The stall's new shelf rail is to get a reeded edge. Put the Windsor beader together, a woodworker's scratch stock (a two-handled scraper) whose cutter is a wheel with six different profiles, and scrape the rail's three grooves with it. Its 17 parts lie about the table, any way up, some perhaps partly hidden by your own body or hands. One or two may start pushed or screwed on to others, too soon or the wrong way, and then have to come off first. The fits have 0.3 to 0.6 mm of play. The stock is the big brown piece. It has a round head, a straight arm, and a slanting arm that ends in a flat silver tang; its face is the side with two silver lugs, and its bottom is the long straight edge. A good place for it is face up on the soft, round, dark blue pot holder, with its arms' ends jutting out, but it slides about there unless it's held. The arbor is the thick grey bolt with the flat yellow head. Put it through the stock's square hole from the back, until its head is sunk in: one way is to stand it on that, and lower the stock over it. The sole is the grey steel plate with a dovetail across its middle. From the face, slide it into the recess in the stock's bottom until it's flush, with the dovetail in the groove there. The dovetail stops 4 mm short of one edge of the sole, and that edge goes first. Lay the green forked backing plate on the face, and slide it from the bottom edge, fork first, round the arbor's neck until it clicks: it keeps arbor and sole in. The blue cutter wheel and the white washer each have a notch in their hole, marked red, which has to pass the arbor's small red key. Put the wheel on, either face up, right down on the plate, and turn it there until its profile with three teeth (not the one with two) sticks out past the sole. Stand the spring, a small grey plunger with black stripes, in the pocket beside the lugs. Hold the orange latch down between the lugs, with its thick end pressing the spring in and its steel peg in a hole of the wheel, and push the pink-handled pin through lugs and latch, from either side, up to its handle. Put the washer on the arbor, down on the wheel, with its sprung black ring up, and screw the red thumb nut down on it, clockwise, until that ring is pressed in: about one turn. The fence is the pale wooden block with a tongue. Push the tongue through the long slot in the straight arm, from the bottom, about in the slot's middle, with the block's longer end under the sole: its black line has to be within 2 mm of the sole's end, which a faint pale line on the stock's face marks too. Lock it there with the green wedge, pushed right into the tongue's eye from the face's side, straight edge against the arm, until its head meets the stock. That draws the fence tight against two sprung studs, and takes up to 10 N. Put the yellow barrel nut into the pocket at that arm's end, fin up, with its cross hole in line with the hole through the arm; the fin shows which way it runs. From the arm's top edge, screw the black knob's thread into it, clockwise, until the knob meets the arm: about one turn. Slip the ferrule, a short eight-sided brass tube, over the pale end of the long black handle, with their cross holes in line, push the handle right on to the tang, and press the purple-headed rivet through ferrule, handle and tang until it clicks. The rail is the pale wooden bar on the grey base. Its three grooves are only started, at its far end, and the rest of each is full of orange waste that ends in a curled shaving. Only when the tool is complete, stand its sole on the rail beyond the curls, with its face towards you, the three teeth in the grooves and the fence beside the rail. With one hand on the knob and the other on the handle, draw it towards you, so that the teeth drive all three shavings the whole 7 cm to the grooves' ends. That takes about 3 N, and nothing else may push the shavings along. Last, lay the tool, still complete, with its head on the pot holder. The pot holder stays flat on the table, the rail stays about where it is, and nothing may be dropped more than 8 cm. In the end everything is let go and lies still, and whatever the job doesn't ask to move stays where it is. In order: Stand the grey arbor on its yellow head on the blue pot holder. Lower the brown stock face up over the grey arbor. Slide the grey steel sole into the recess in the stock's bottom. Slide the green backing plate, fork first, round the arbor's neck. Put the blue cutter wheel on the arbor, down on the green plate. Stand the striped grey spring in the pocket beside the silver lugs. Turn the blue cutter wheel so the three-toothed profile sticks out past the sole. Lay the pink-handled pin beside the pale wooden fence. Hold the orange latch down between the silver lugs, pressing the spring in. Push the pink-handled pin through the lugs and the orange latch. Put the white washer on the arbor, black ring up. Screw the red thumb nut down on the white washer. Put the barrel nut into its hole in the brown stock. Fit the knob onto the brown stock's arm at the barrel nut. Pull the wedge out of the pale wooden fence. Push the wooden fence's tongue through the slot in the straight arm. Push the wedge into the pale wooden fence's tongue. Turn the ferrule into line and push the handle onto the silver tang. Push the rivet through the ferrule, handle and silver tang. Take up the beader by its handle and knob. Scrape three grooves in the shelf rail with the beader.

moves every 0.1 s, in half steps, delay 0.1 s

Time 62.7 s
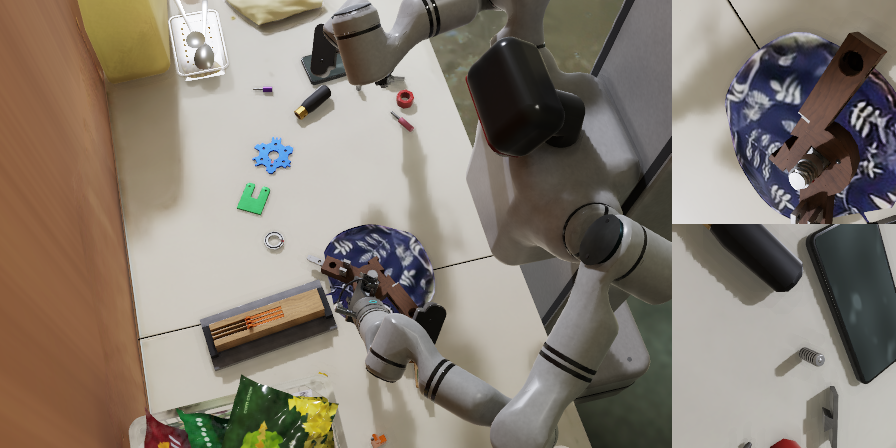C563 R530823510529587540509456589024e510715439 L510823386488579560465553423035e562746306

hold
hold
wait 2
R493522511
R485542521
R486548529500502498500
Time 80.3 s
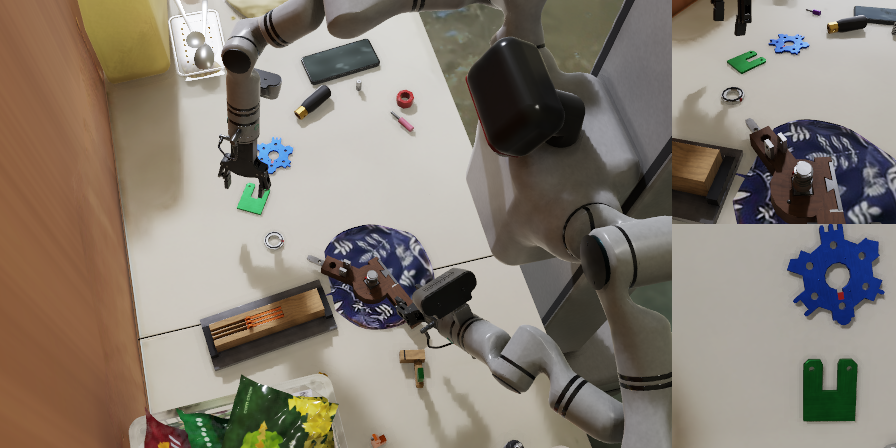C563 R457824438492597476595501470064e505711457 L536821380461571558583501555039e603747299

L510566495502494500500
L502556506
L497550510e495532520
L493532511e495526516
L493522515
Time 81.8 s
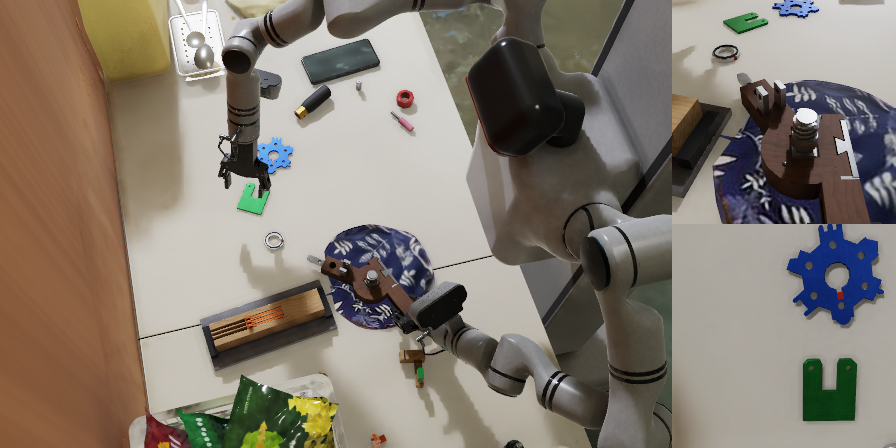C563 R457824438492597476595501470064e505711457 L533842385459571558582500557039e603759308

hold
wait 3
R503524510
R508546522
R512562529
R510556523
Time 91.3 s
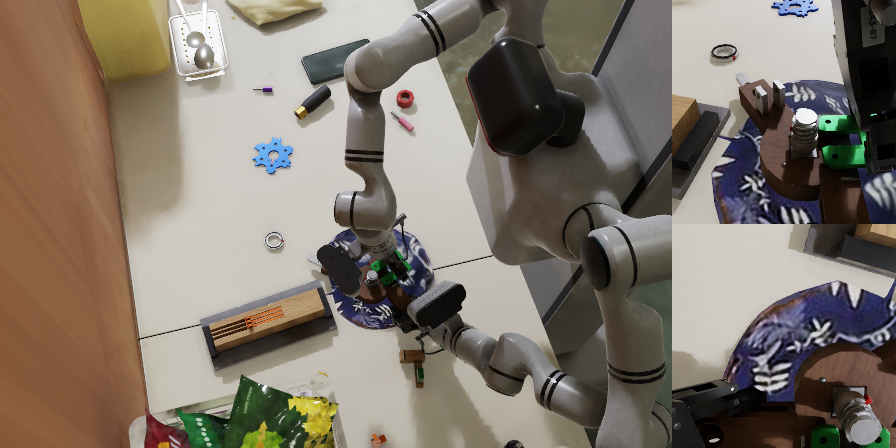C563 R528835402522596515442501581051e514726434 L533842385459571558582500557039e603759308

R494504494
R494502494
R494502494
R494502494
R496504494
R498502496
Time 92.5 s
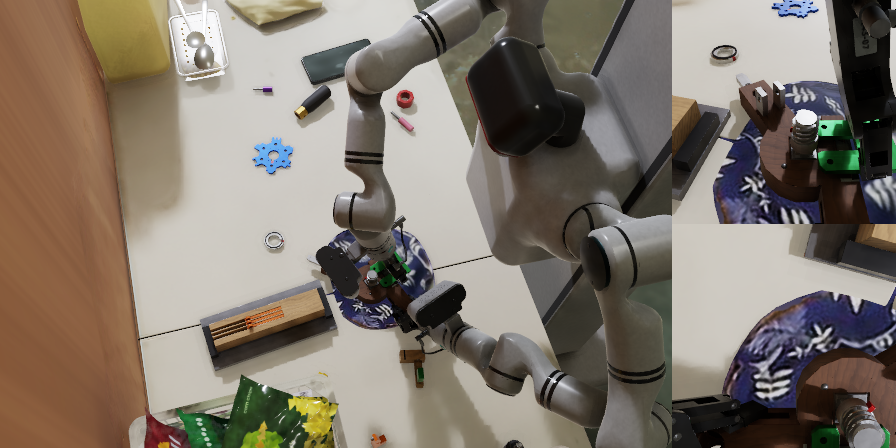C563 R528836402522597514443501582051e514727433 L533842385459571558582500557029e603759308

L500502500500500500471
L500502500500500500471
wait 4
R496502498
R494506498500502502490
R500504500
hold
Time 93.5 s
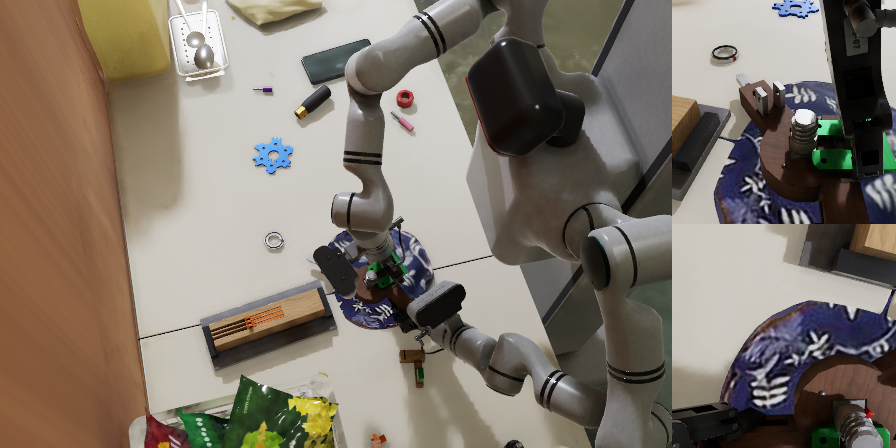C563 R527836401521597514444500583051e514727433 L533842385459570558582500557029e603759308

hold
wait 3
R500500498
R498500496
R496500494
R493500492
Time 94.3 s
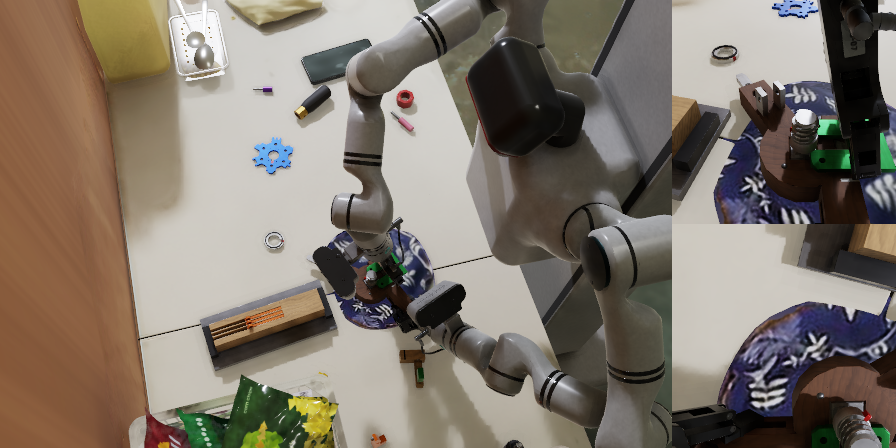C563 R526836401521597515443500582051e514727433 L533842385459570558582500557029e603759308

R491500491
R491500493
R494500496
hold
hold
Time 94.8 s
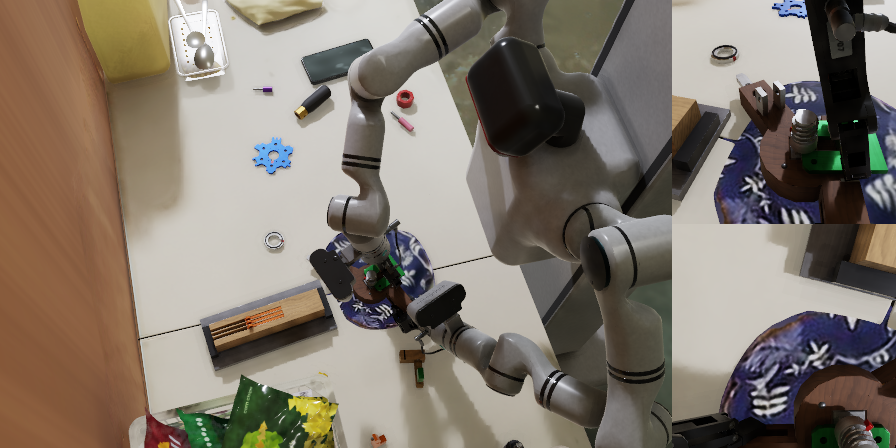C563 R525836400521597514443500583051e515728432 L533842385459570558582500557029e603759308

hold
R491500493
R485500489
R492500495
R496500496
R491500493
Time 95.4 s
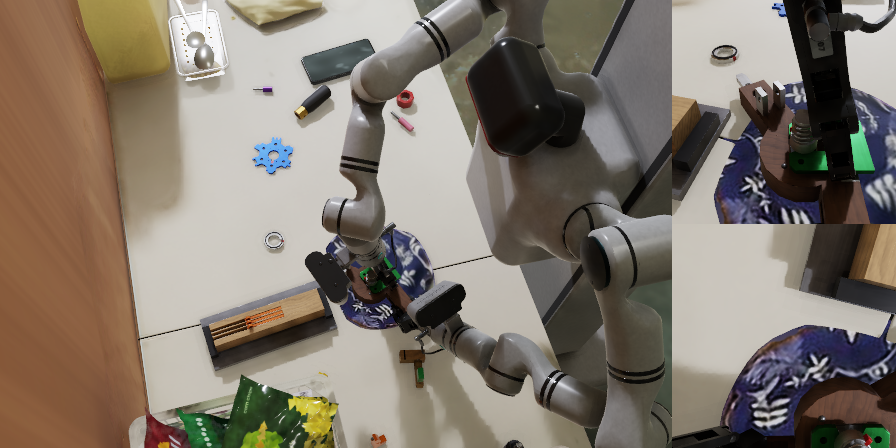C563 R523836399521597514443500582051e516729431 L533842385459570558582500557029e603759308

R489500493
R489500493
R489500493
R491500493
R496500496
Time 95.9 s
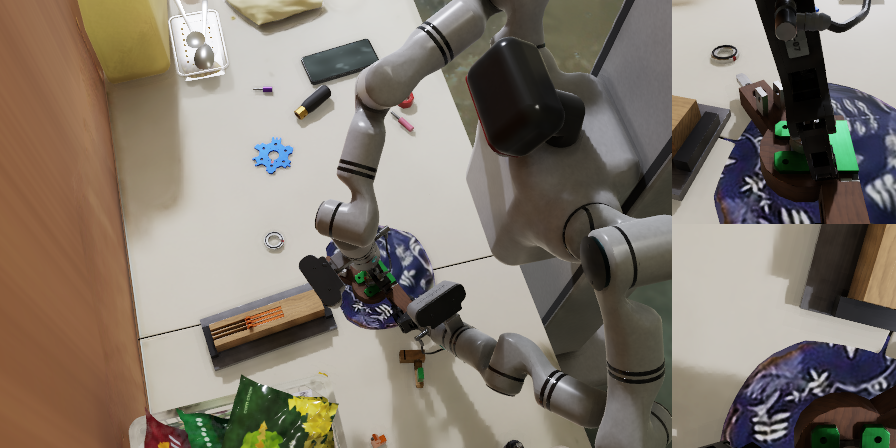C563 R521836397521597514443500582051e518731429 L533842385459570558582500557029e603759308

hold
hold
hold
R498500498498500500514 L500500500500500500514
R498500500498500500506 L500500500500500500510
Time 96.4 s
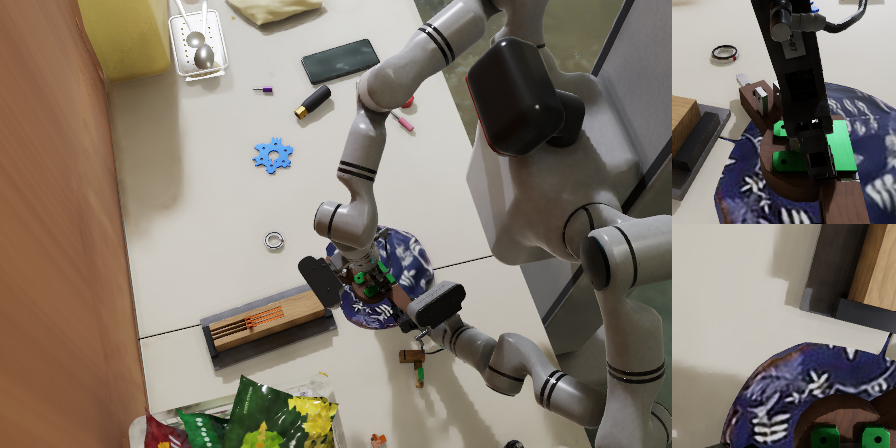C563 R521836397521597514443500582052e518731428 L533842385459571558582500557029e603759308

L500500500500500500508
hold
hold
hold
hold
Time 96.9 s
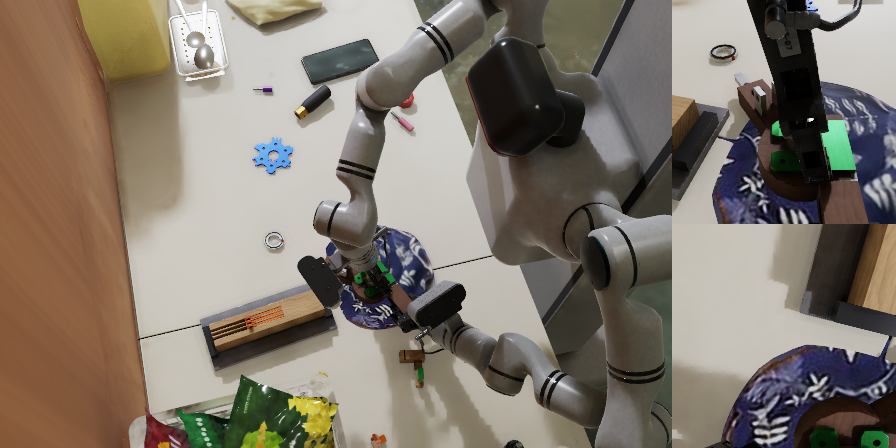C563 R520836397521597513443501582057e518730429 L533842385459571558582500557037e603759308

hold
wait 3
R496478496 L507486489
R491456493 L515472479
R480444505495500508481 L518462471
R476444524489502517481 L520456466
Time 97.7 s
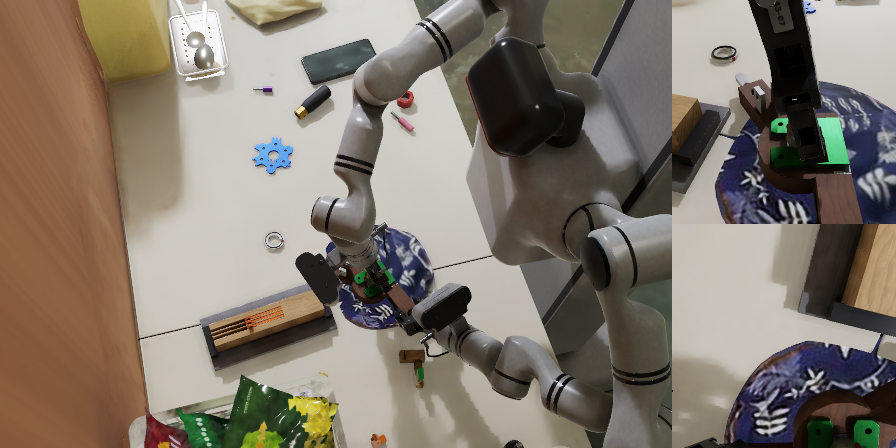C563 R520830397520597513444501583051e515724433 L536838382460571558582500557037e605754305

R465456545487502521488 L517458465
R460468557485504521500 L513464465
R466476555487502519500 L512470471
R466482555491504513500 L508466469
R468490558494504506500 L507462465
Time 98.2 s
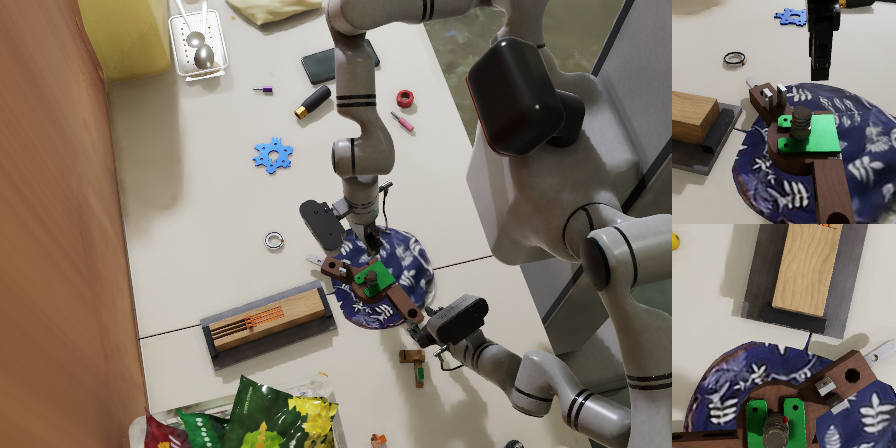C563 R513822410505600502446501584039e507709449 L540830373460571558582500557037e606742297

R467496567496506506500 L505462458e500440478
R479496542498504504500 L500476472e512468493
R479498542498504502500 L503482486504494496500
R476502554 L503480488
R469504570500506500500 L503480482
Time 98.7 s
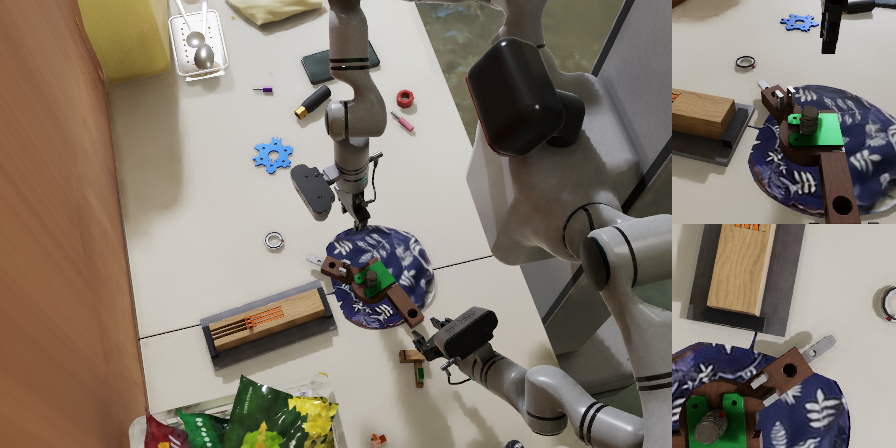C563 R507822425502600501449500586039e505705462 L541824366459571557582501557037e607732294

R479500542 L503486492
R481502541 L502494500
R480504554500502500500 L498494504
R471504570502506500500 L498496504
R481502543 L498496504
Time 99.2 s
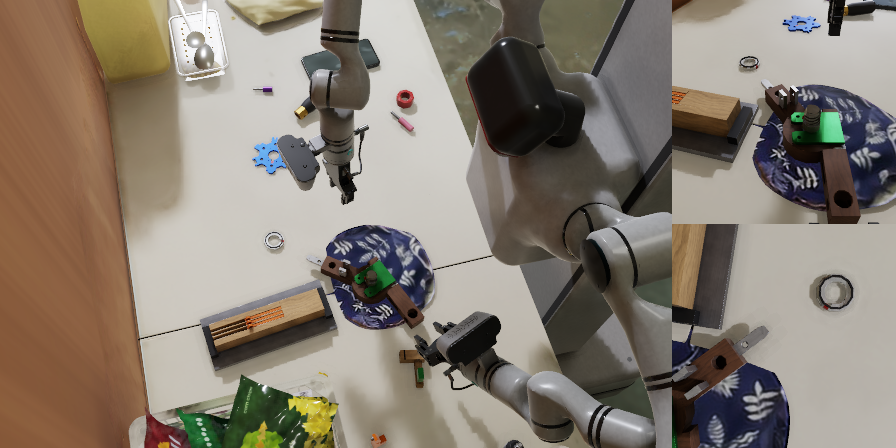C563 R502823439503600501451500587039e506704475 L541823364459571557582500558037e609731294

R479502544500506500500 L498496504
R476504554498504498500 L498496504
R471506568500508498500 L498498502
R481504543500506500500
R481502541500506500500
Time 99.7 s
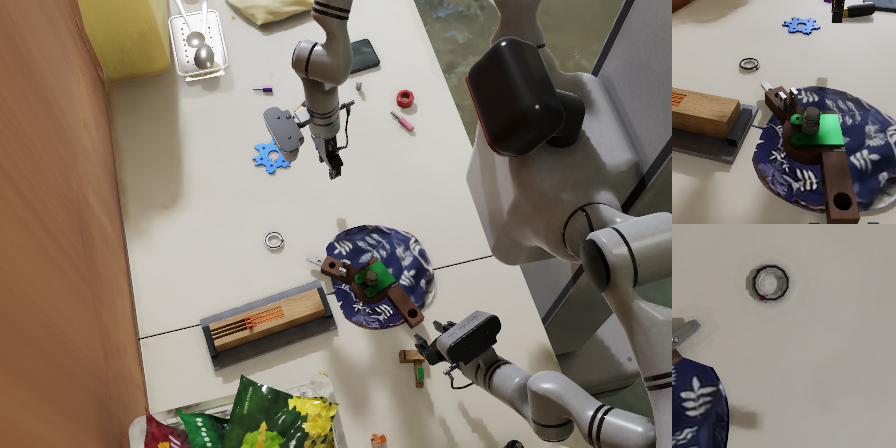C563 R497824452504600501455501589039e508704485 L541822365459571558582500558037e610731294

R476504554500504500500
R471504570502508500500
R483502543
R483502539500506500500
R481504543
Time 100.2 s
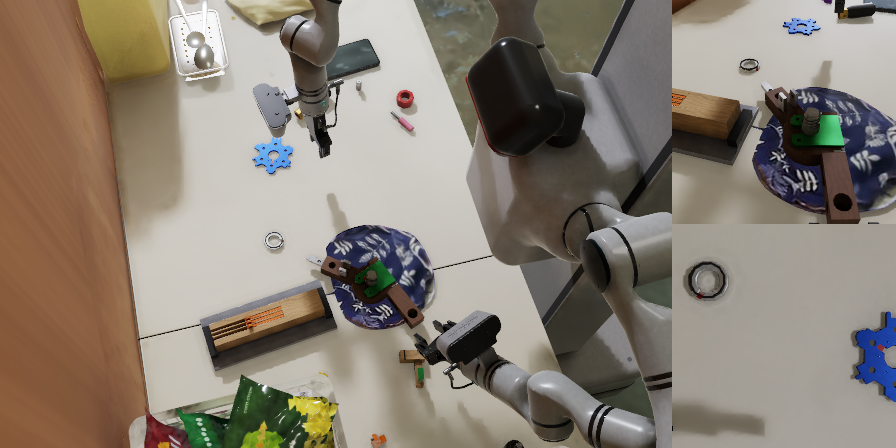C563 R492825464505600501458501591039e511705492 L541822365459571558582500558037e610731294

R480504550502506498500
R485502535
R488502525
R492502523
R491500519
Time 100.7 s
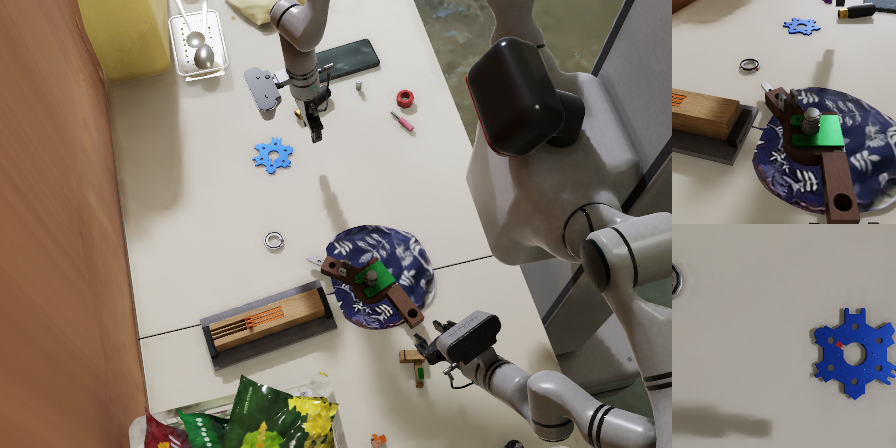C563 R488826473506600502460501592039e512707496 L541822365459571558582500558037e610731294

R491500515500502500500
R493500513
R493500513
R493500513
R493500511500502500500
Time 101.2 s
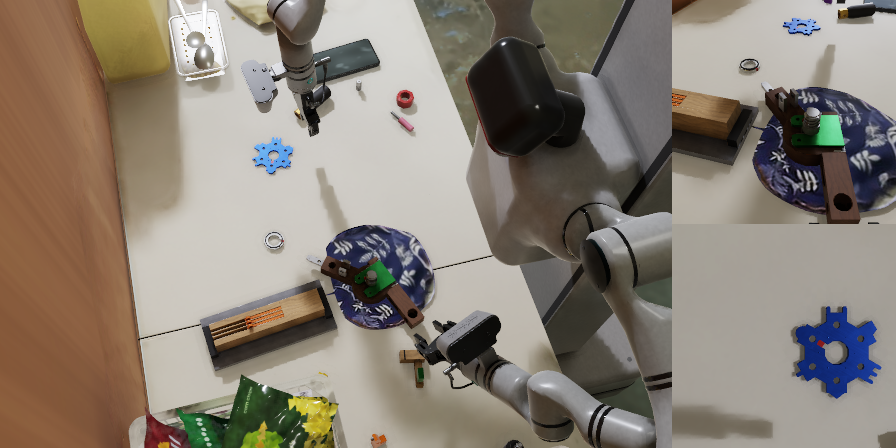C563 R487826477506600502460501592039e513708498 L541822365459571558582500558037e610731294

R496500506
hold
hold
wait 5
R485520493
R471540486
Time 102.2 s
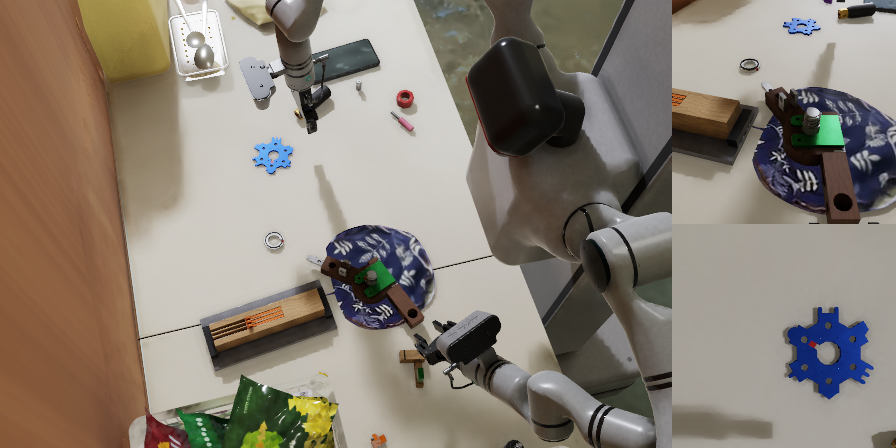C563 R485827478506600502462500592039e513710497 L541822365459571558582500558037e610731294

R470552478
R476550478
R483544481
R493528484
R497524490
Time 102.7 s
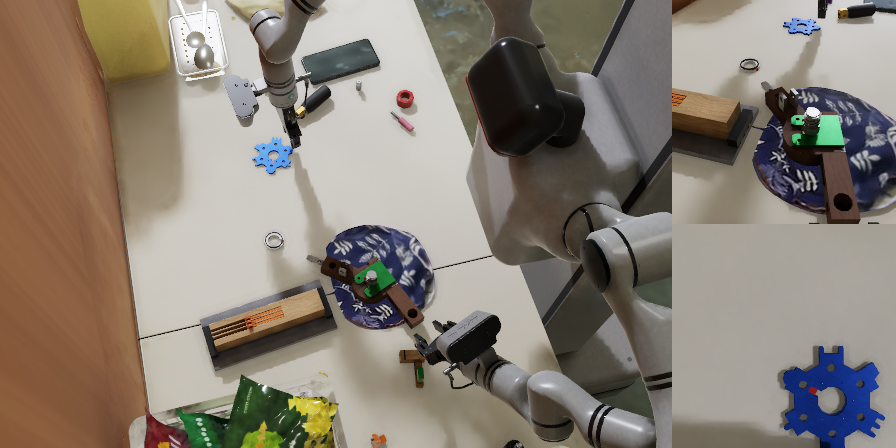C563 R478837475506600502461500592039e509720491 L541822365459571558582500558037e610731294

R495526492
R499524492
R503520492
R504518496
R504518498
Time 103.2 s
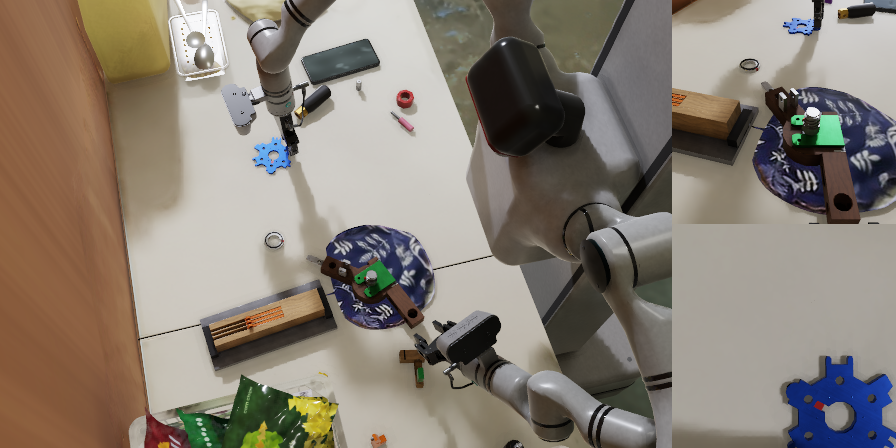C563 R477842474506600502461500592039e509725489 L541822365459571558582500558037e610731294

R504518496
R504512496
R504510496
R500510498
R502508498
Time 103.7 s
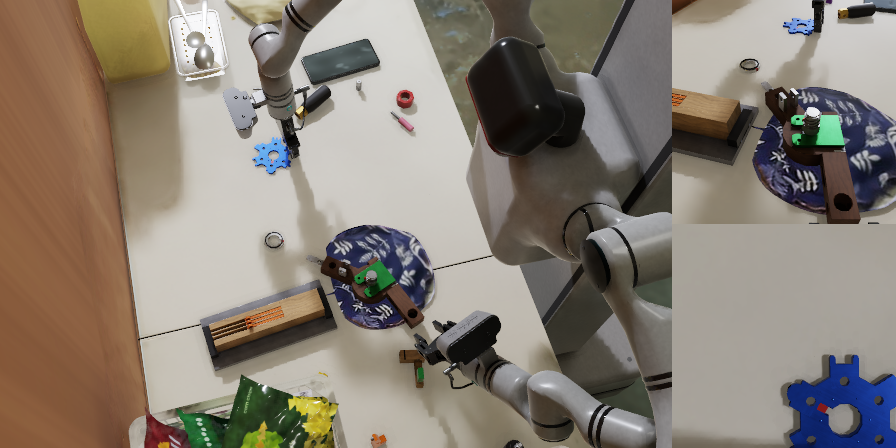C563 R477844474506600502461501592039e509727488 L541822365459571558582500558037e610731294

R502504496
R502504496
R502502496
R502502496
R502502496
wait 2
R500502500500500500485
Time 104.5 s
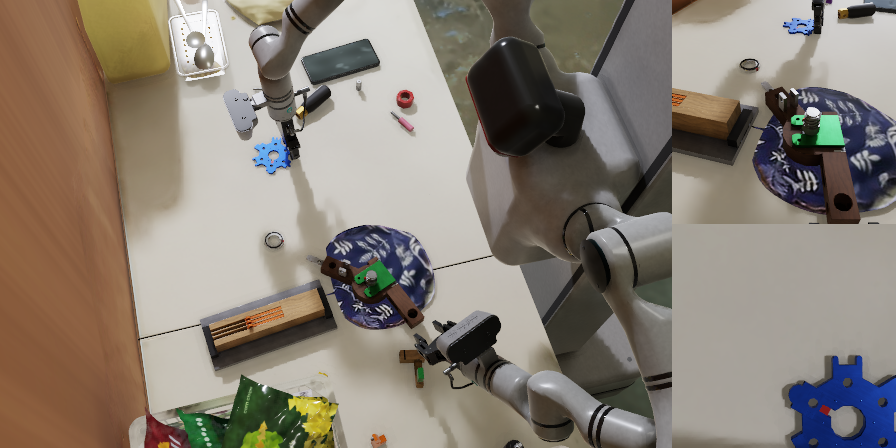C563 R477845474506600502461501592039e509728488 L541822365459571558582500558037e610731294

R500504500500500500485
R500502500500500500490
hold
hold
hold
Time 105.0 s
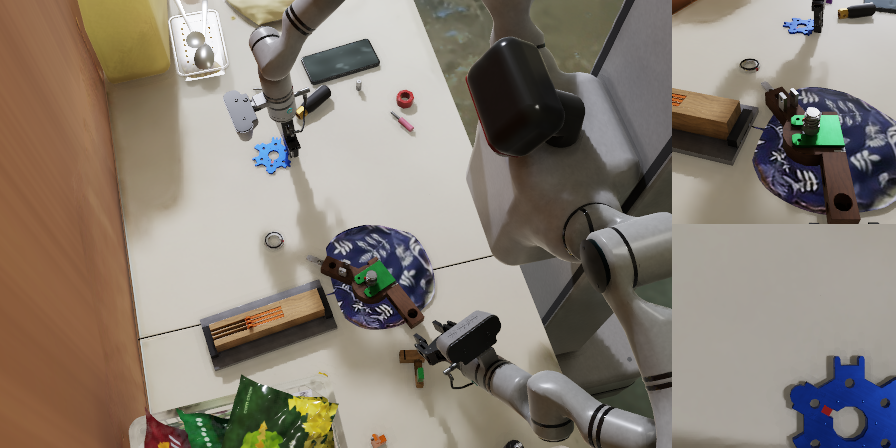C563 R477845474506600502461501592024e509729487 L541822365459571558582500558037e610731294

R500500500500500500477
R500500500500500500477
R500500502500500500482
R500500502500500500482
R500500500500500500482
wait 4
R500480500
R500460500
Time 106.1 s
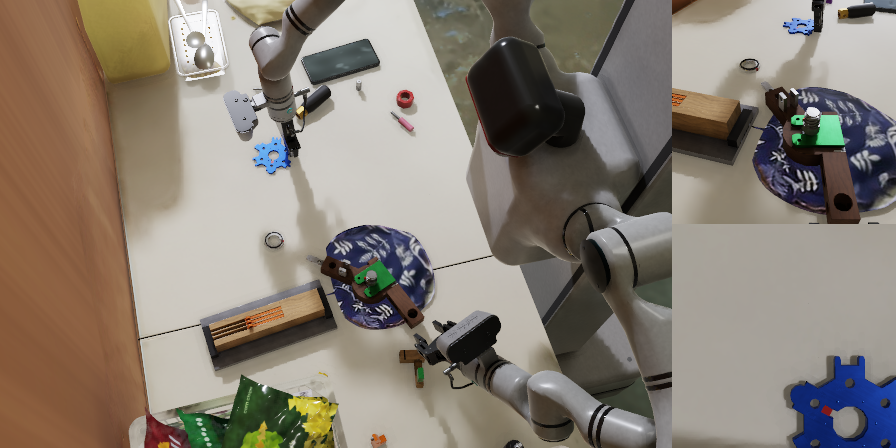C563 R478845473507600502461501592019e509727488 L541822365459571558582500558037e610731294

R501450490500508502490
R506452475500514502490
R515466457500520502490
R520478444502528504490
R519488457500520502490
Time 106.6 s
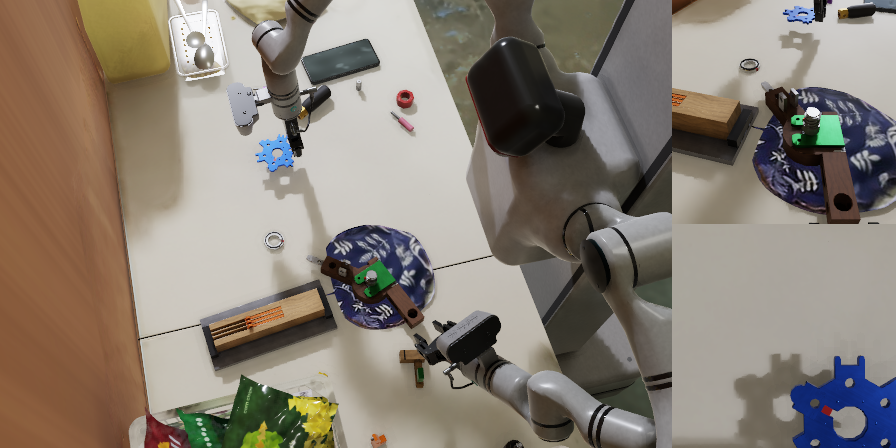C563 R482836465507600501479500598019e508718488 L541822365459571558582500558037e610731294

R517488453500518502490
R522486448502528502490
R518488451498518502490
R519490453500518502490
R526490446502528502490
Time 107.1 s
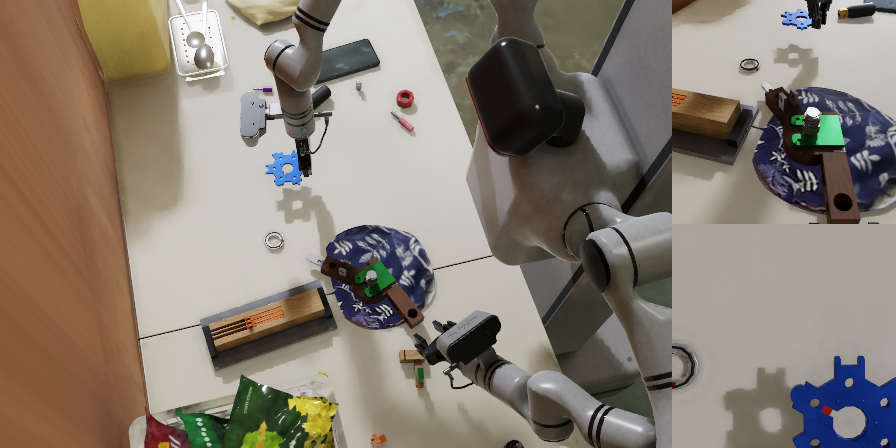C563 R488833455506600500501500600019e506713482 L541822365459571558582500558037e610731294

R520490446498516502490
R520490450498516500490
R526488446500528500490
R524490450500520500490
R523492452500518500490
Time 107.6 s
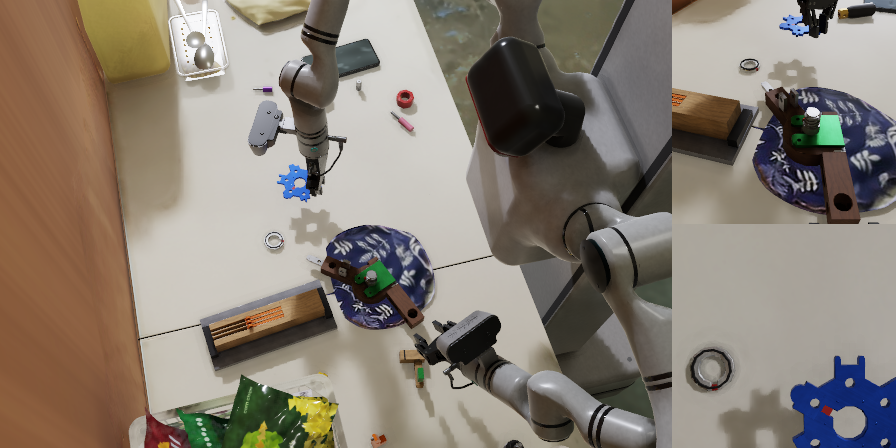C563 R494830441505600498523501597019e505709474 L541822365459571558582500558037e610731294

R526490444500526502490
R524490448500518500490
R522490450500518500490
R528490444500528500490
R525492452500518500490
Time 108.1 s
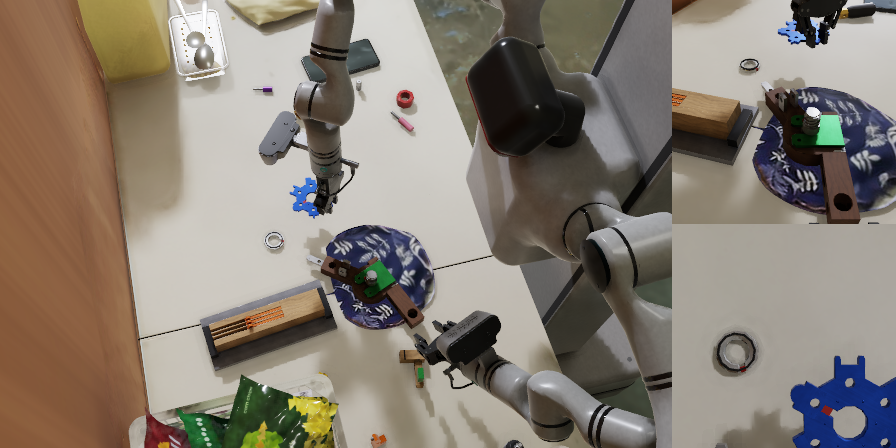C563 R500828428504600497546501589019e505706464 L541822365459571558582500558037e610731294

R525492454500518500490
R528488444500528500490
R524490450500518500490
R525492452500518500490
R528490444500528500490
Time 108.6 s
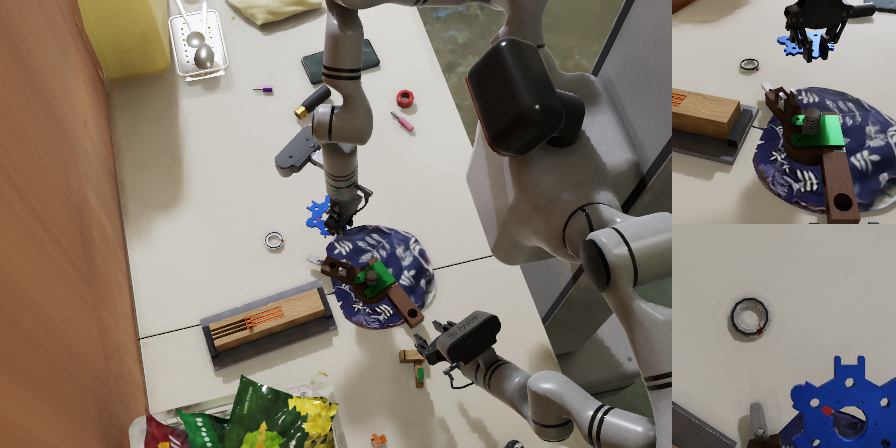C563 R506826416504600496564500577019e506704453 L541822365459571558582500558037e610731294

R525490452498520500490
R524490450498518500490
R528490444500528500490
R525492452500520500490
R525492452500518500490
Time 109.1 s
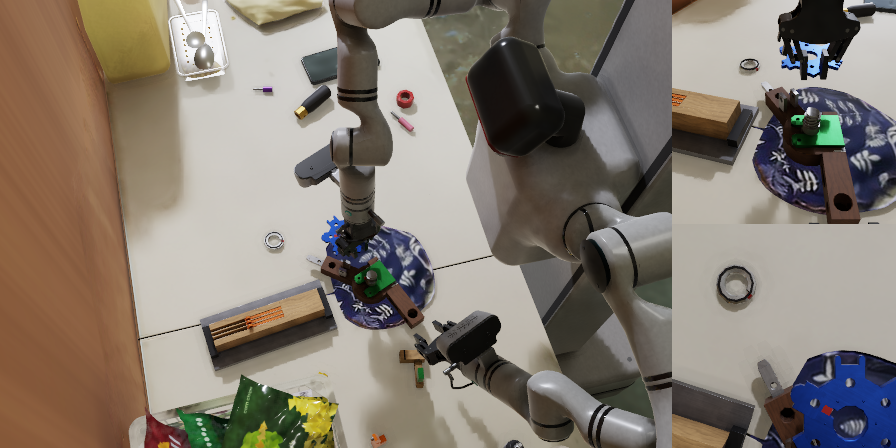C563 R513823403503600494580501561019e510702443 L541822365459571558582500558037e610731294

R528490444500528500490
R527490452500520500490
R523492458500516500490
R521492458500520500490
R523494458500518500490
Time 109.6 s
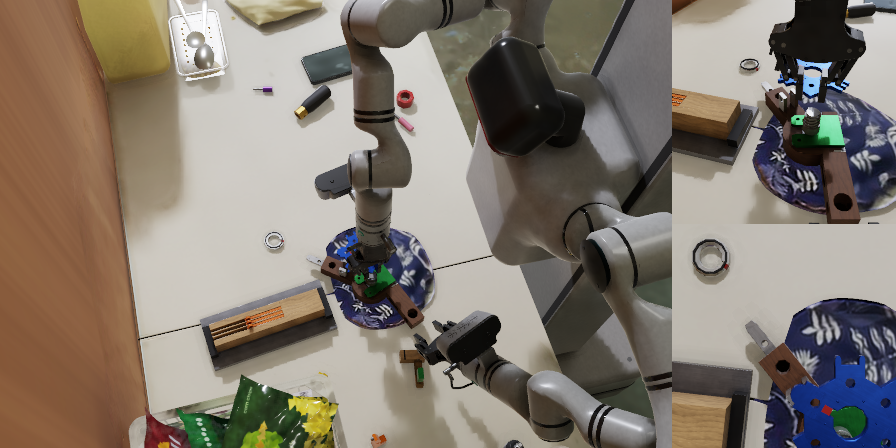C563 R519821391502600493591501542019e514702434 L541822365459571558582500558037e610731294

R516508473500512500490
R513516481500508500490e505520486
R509518487500506500490
R506512494
R502510498
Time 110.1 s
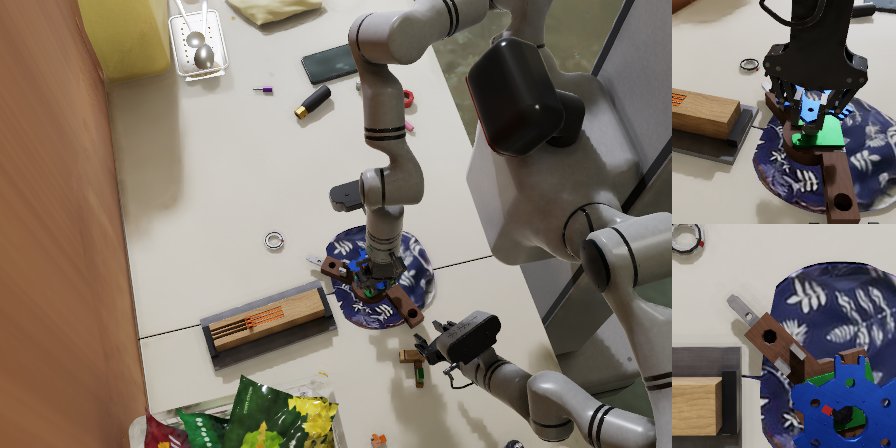C563 R522823386502600493594501535019e517704429 L541822365459571558582500558037e610731294

R498514500
R500516500
R500516500
R500516500
R500512502
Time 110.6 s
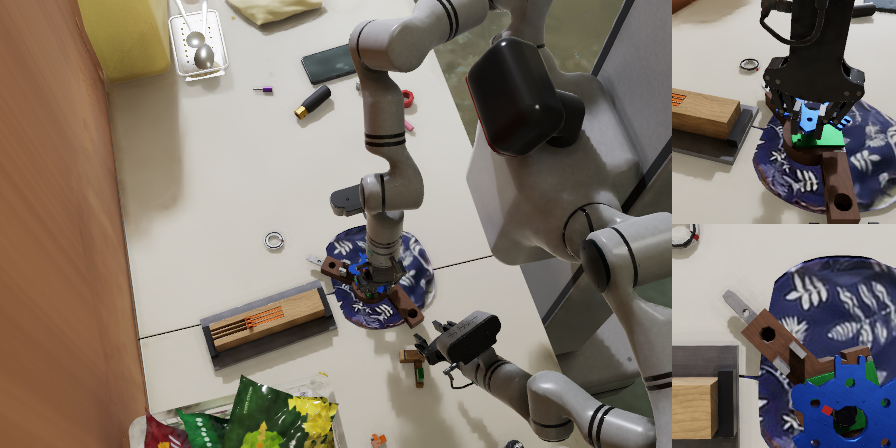C563 R521827386502600493594501534019e517707428 L541822365459571558582500558037e610731294

R500506500
hold
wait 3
R500502502
R500506502
R500504502
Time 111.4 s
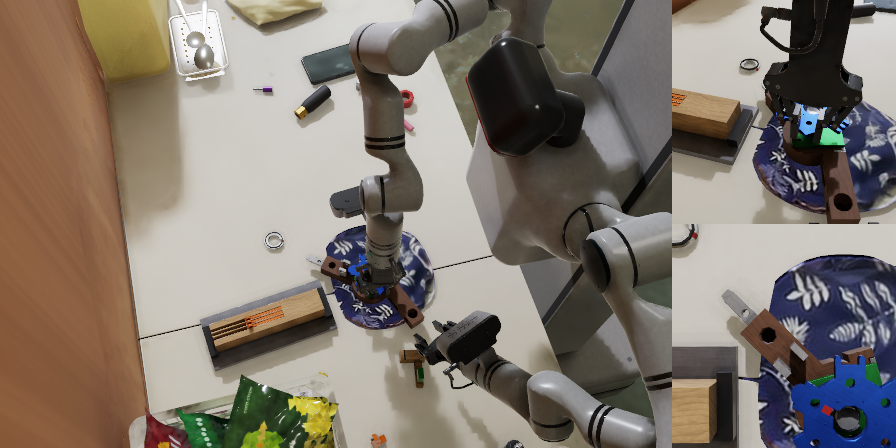C563 R521828386502600493594501535019e517708428 L541822365459571558582500558037e610731294

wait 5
R500504500
R500506500
R502510500
R502510498
R502506500
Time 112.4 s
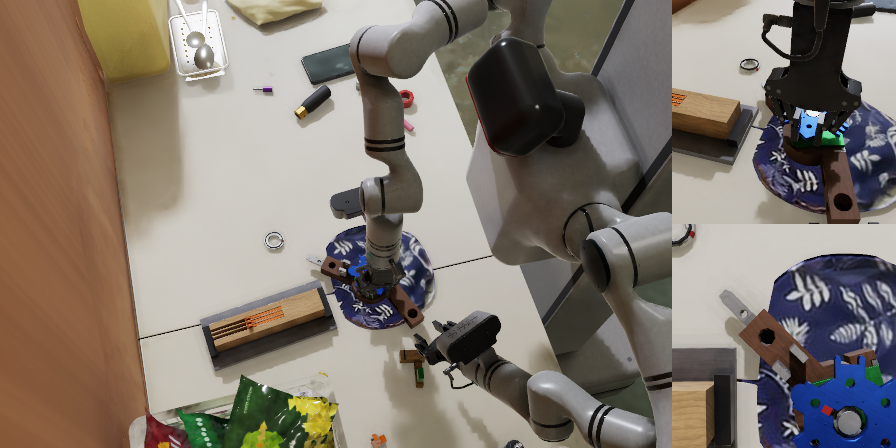C563 R521830386502600493594501534019e517709428 L541822365459571558582500558037e610731294

hold
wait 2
R500508500
R500514500
R500510500
R502508500
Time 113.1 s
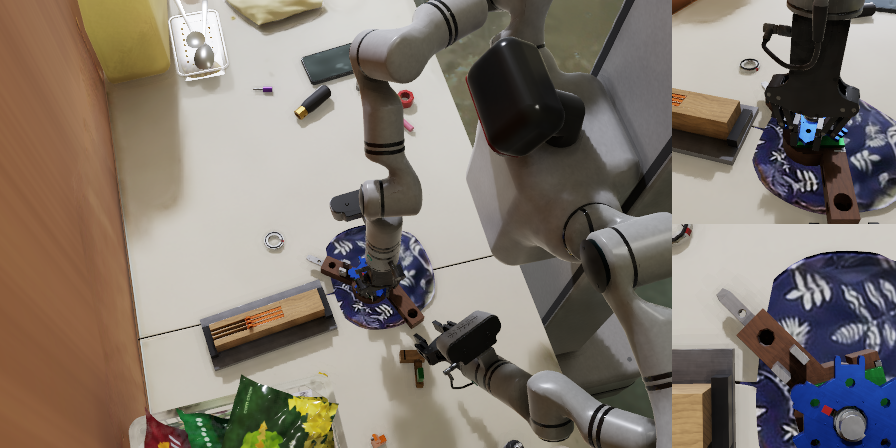C563 R522832386502600493594501534019e517711427 L541822365459571558582500558037e610731294

R500512498
R500510500
hold
hold
hold
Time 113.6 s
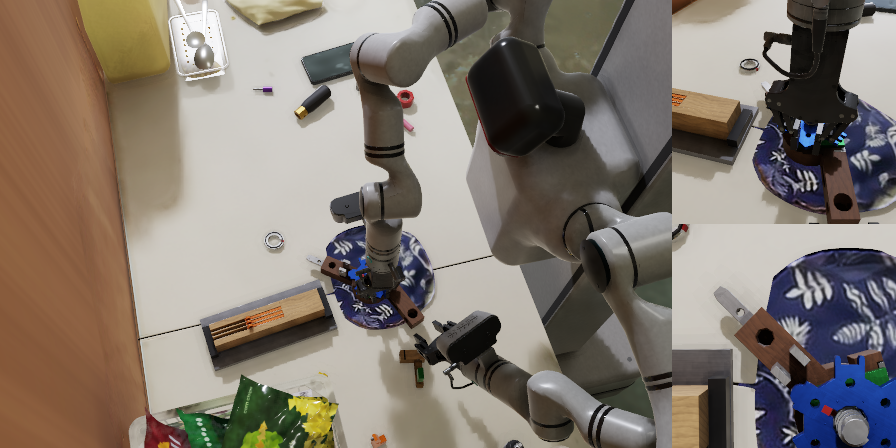C563 R522833386502600493594501535019e517712427 L541822365459571558582500558037e610731294

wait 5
R500502500
R500506500
R500506498
R500506498
R500504500
hold
hold
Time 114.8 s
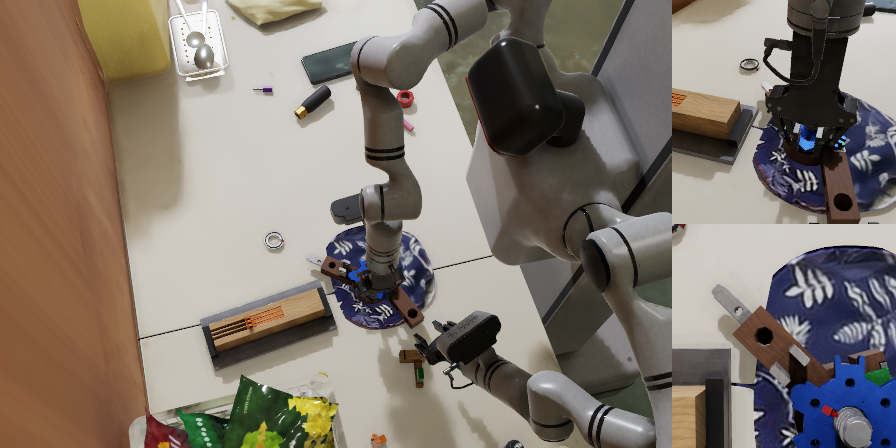C563 R522834386502600493594501535019e517713427 L541822365459571558582500558037e610731294

hold
R500506500
R500512500
R500510500
R500504500
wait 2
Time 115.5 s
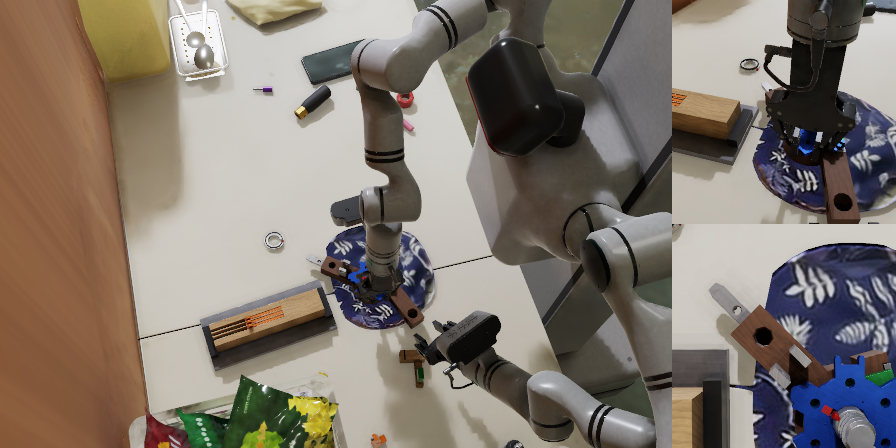C563 R522836386502600493594501534019e517715427 L541822365459571558582500558037e610731294

hold
R500504500
R500506500
R500506500
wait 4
R500502500
R500504500
R500504500
